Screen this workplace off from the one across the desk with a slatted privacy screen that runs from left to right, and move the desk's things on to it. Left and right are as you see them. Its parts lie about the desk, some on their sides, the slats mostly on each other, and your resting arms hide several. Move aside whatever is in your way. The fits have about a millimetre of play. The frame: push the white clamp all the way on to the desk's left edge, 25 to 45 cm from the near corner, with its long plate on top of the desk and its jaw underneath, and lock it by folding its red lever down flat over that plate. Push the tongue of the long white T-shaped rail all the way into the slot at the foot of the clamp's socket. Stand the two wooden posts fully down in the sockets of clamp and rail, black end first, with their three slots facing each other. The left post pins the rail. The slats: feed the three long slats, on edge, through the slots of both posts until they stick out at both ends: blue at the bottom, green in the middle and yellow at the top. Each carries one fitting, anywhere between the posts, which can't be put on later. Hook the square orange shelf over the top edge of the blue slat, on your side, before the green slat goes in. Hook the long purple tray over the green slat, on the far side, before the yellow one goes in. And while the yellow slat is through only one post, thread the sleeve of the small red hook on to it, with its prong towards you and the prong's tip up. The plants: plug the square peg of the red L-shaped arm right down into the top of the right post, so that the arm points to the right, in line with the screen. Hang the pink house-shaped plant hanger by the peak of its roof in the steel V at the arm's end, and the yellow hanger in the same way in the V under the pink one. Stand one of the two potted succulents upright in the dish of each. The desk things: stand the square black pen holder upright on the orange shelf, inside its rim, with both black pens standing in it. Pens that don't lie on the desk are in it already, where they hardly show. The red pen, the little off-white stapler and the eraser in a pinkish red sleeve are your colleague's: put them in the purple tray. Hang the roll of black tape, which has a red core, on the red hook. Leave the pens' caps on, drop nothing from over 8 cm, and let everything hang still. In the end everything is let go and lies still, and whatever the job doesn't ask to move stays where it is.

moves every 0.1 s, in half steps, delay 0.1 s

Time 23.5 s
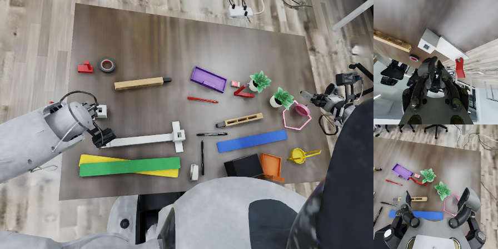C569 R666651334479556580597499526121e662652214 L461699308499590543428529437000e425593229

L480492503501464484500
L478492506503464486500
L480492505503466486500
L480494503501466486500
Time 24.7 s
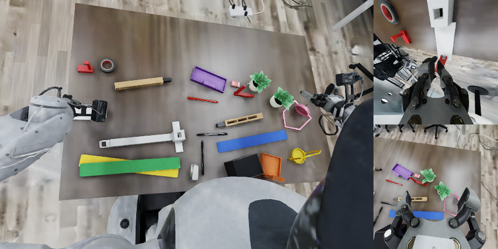C569 R666651334479556580597499526121e662652214 L449696309492590542501542409000e424593223

L480494503501464490500
L482496503501464488500
L480494505501462490500
L480496503499462490500
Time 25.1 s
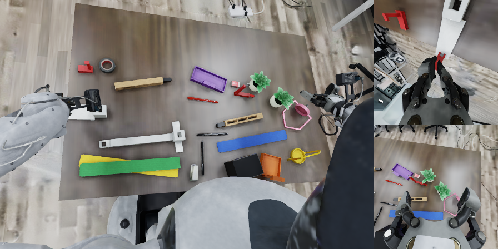C569 R666651334479556580597499526121e662652214 L444696308487591539530541414000e424594223

L484496505501464490500
L482496507501464490500e500510500
L484496505499466488500e500510500
L482498503499464488500
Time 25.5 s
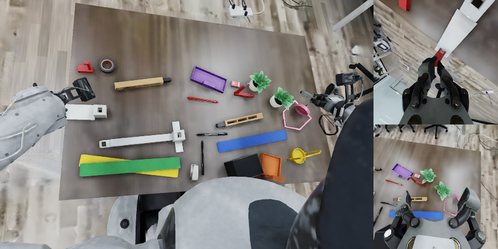C569 R666651334479556580597499526121e662652214 L441695309485592535555538425000e424594224

L480498503499464490500
L484498505497464488500
L484496505497464488500
L482496507497464488500
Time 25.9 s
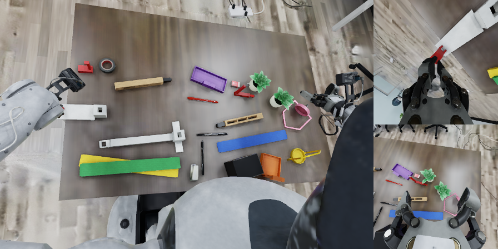C569 R666651334479556580597499526121e662652214 L437695309484594529576531443000e424595225

L484498507497464488500
L484498507497464488500
L484498505497466486500
L482498505497466486500
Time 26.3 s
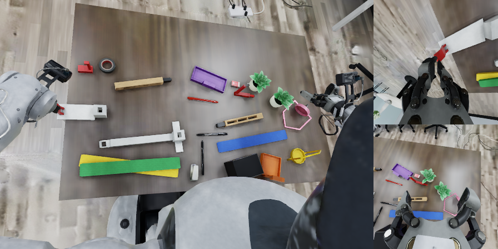C569 R666651334479556580597499526121e662652214 L434695309486597522591521464000e425595227

L482500505497466486500
L484502505497466484500
L484502505495466484500
L482504505495466484500
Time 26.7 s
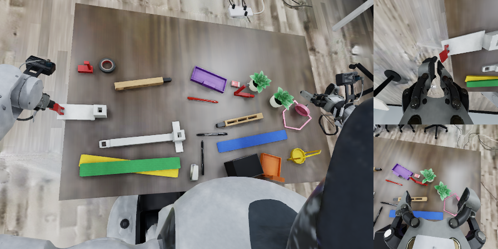C569 R666651334479556580597499526121e662652214 L430695309492598516599510488000e425596228

L484504507495466484500
L490512505495478490500
L500514506500492496500e502516506
L506516504500496498500e502516504
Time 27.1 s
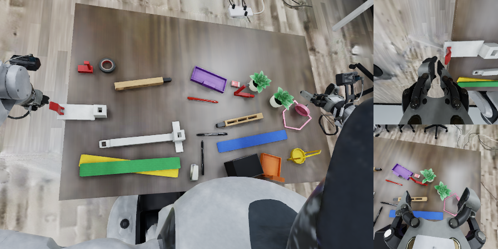C569 R666651334479556580597499526121e662652214 L428698310497599513600502504000e426597230

L504516500500496498500
L504514502500496496500
L506512504
L506510504500498498500
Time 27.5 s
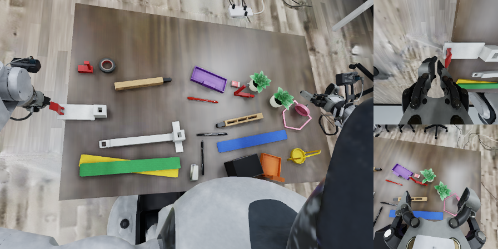C569 R666651334479556580597499526121e662652214 L428700310499599513600501507000e426599231

L506506504
L502502504
L504500504
L504500502
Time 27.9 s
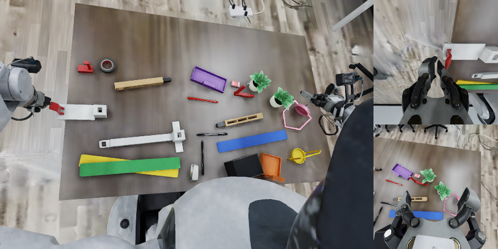C569 R666651334479556580597499526121e662652214 L428701310499599513600500507000e426599232

L504500502
L506500502
L506500502
L504500502
L504500502
L504500502
L504500502
L504500502
L504500502
L520502505
L538504505
L550502505500504500500
L548502505
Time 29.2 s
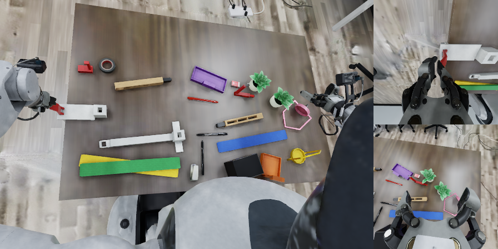C569 R666651334479556580597499526121e662652214 L435702310498599513600501507000e427600233

L550504505
L548508505
L546516503
L544522503
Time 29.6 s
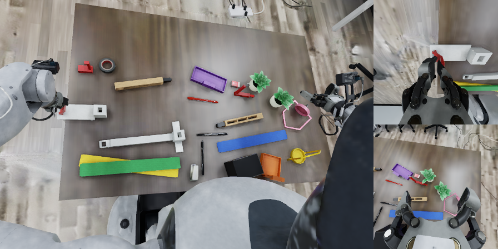C569 R666651334479556580597499526121e662652214 L443704312498599513600501507000e428601235

L540530499
L536534499
L526534498
L518532497
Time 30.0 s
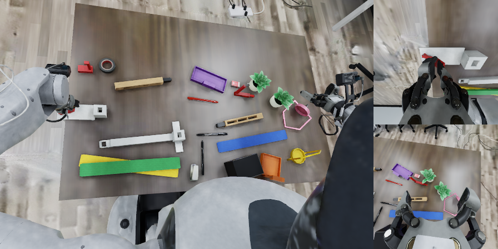C569 R666651334479556580597499526121e662652214 L448710312498599513600501506000e429603238

L510524497
L506520496
L502510498
L502506498
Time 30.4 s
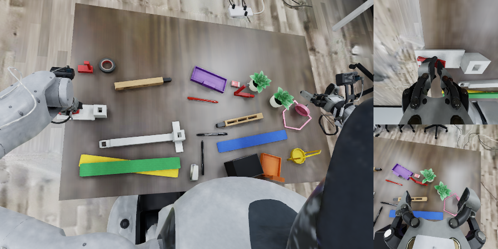C569 R666651334479556580597499526121e662652214 L449712312498599513600501507000e430604239

L504484496e495502490
L504464496e493494482
L498450500
L494446502
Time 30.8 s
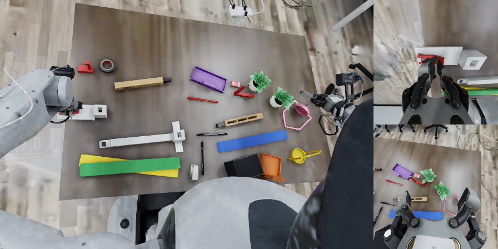C569 R666651334479556580597499526121e662652214 L449707311499599512600500506000e429604237

L496466506
L498486506
hold
hold
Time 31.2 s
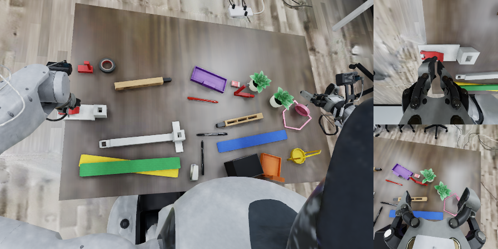C569 R666651334479556580597499526121e662652214 L449703311499599513600500506000e429603237

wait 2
L510502527504490502526
L524506554508482501526
L534508560508484501520
L532508558508482501500
L534510562510480501500
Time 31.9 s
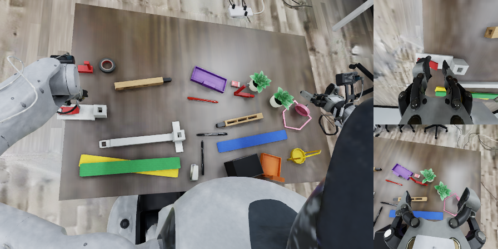C569 R666651334479556580597499526121e662652214 L454704324494598519598502522026e433606244

L532508558508484501500
L534510556508484501500
L533510564508480503500
L534510556508482501500
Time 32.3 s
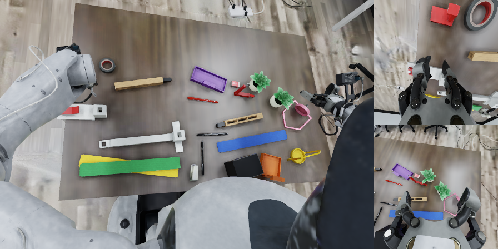C569 R666651334479556580597499526121e662652214 L459705335489597523594502534026e438610252

L534508558508482501500e541536535
L530510556508482501500
L536510554508484501500
L520508531504490502500
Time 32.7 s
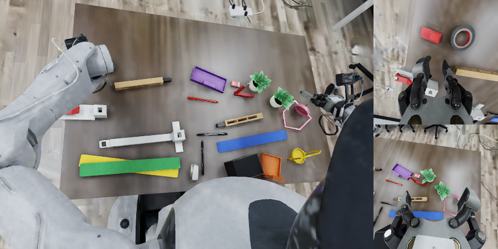C569 R666651334479556580597499526121e662652214 L465707347484595528589502546026e447616259

L518506525504492500500
L512506527504490500500
L518506527504492500500
L513506521502494500500
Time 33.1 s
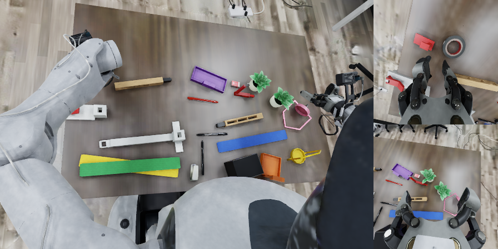C569 R666651334479556580597499526121e662652214 L467707352482594529586501551026e452618263

L511506515502494500500
L509504515502494500500
L511504513502496500500
L509504511502496502500
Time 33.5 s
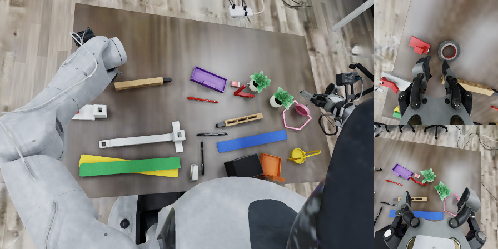C569 R666651334479556580597499526121e662652214 L469708356480593530584500554026e456620265

L509504511
L509504509500496500500
L507500508
L504500504
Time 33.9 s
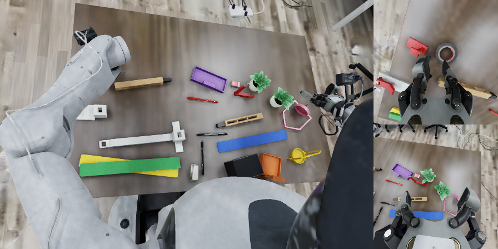C569 R666651334479556580597499526121e662652214 L470708357479593530583501556026e458621266

hold
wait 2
L498514504
L495528508
L493534509
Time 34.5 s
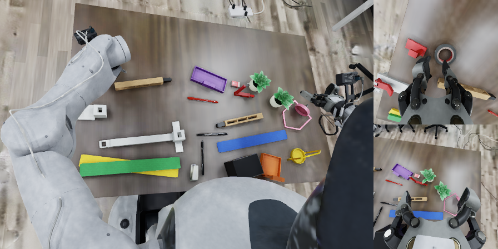C569 R666651334479556580597499526121e662652214 L469711358479593530583500556026e460622267

L494532506
L494528506
L494528506
L496520504
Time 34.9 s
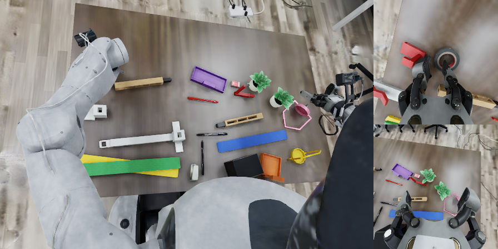C569 R666651334479556580597499526121e662652214 L468716360480593530583500556026e464624269

L498512500
L500506500500502500474
L500504500500502500474
L500502500500500500486
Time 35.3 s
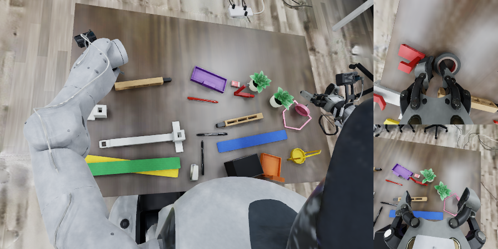C569 R666651334479556580597499526121e662652214 L468717360480593530583500556014e465624269

L500502498500500500487
L500502498500500500487
L500502498500500500487
L500488498
L500474498
L498452502
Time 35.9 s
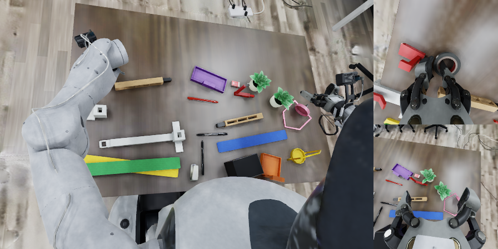C569 R666651334479556580597499526121e662652214 L468714360480593530583500556014e463623269

L498438502
L498458504
L500484504
hold
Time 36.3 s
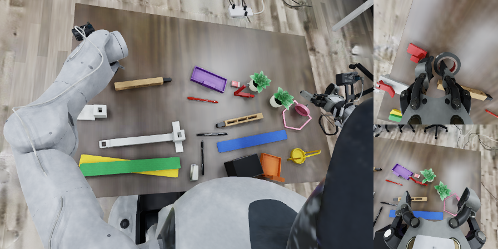C569 R666651334479556580597499526121e662652214 L468707360480593530583500556014e456619266

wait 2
L490472465500512502490
L479444429500522502490
L471452422500522502490
L477472429500522502490
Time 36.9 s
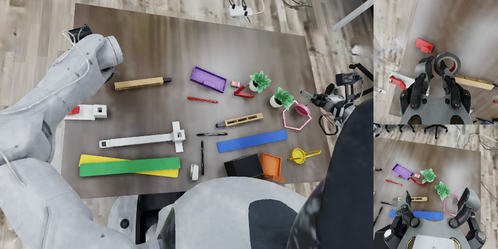C569 R666651334479556580597499526121e662652214 L465699348483593533590501545014e445615258

L483484429500522502490
L486492449500514502490
L486496449498514500490
L486496439500520500490
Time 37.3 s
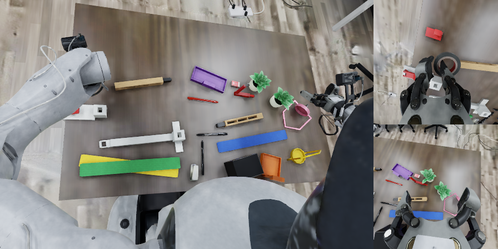C569 R666651334479556580597499526121e662652214 L463697338486593535594501534014e436610248

L477496427500520502490
L484500447498514502490
L484500449498514502490
L484502437500518502490
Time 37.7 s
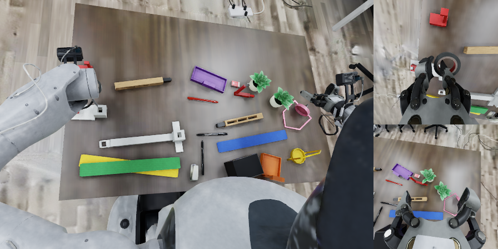C569 R666651334479556580597499526121e662652214 L459696327489593536597502522014e430606238

L477504425500520502490e473482428
L486504445498514500490e482490449
L486506447498512500490
L486508439500518502490
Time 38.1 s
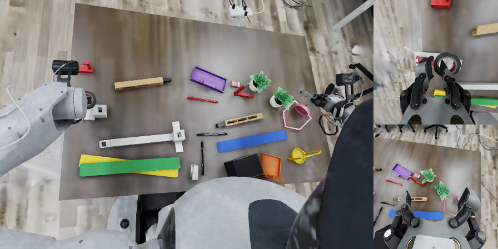C569 R666651334479556580597499526121e662652214 L456697315493592538599503510014e426602227

L477512425498520502490
L484510445498514500490
L482512449500512502490
L486516439500518502490
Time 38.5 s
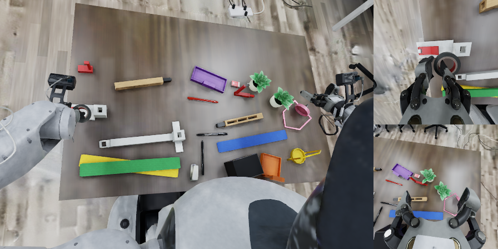C569 R666651334479556580597499526121e662652214 L453699304497592539600504498014e424597217

L479522423498520502490
L484516447498512500490
L487530455498508500490
L491540459500512502490
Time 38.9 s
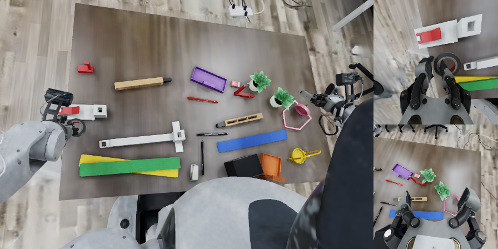C569 R666651334479556580597499526121e662652214 L450704292501592539599505486014e423594211

L485544453496510502490
L487534463498508500490
L491518481
L495520490
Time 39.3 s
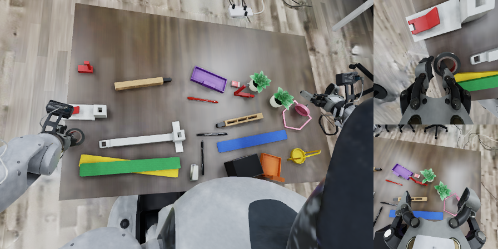C569 R666651334479556580597499526121e662652214 L448709286502592538598506481014e423594210

L498524498
L502526496
L500522498
L500518500
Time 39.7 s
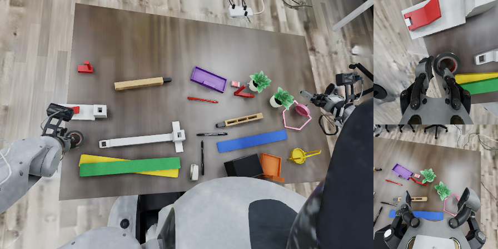C569 R666651334479556580597499526121e662652214 L448713286502592538598506481014e423595211

L500514498
L502512498
L500514500
L500516500
